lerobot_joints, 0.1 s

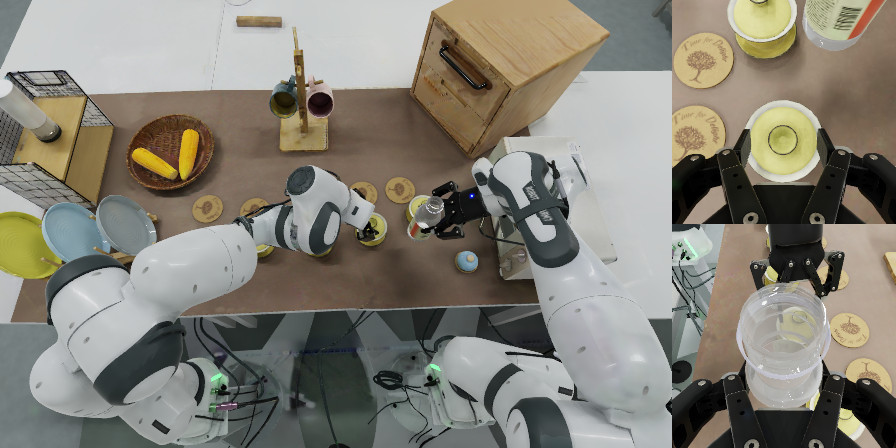R joints -18 -30 7 -151 50 104 -119, 364 -263 184, 4 71 -71, 100 -5 1, 63. L joints -40 9 -14 -124 -37 155 62, 399 -143 93, 7 -50 -86, -99 -13 -1, 65. Camera 12 -26 1025, 38 -2 -92, -4 -100 0
{"right_j1.pos": -18.3, "right_j2.pos": -30.1, "right_j3.pos": 7.1, "right_j4.pos": -151.3, "right_j5.pos": 50.3, "right_j6.pos": 104.5, "right_j7.pos": -119.0, "right_grip.pos": 71, "left_j1.pos": -39.7, "left_j2.pos": 9.0, "left_j3.pos": -14.3, "left_j4.pos": -123.8, "left_j5.pos": -36.8, "left_j6.pos": 155.1, "left_j7.pos": 62.1, "left_grip.pos": 75}

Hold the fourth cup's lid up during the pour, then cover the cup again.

{"right_j1.pos": -18.2, "right_j2.pos": -29.4, "right_j3.pos": 7.3, "right_j4.pos": -150.9, "right_j5.pos": 50.4, "right_j6.pos": 104.6, "right_j7.pos": -118.7, "right_grip.pos": 25, "left_j1.pos": -39.8, "left_j2.pos": 9.3, "left_j3.pos": -14.1, "left_j4.pos": -123.5, "left_j5.pos": -36.0, "left_j6.pos": 154.6, "left_j7.pos": 61.1, "left_grip.pos": 75}
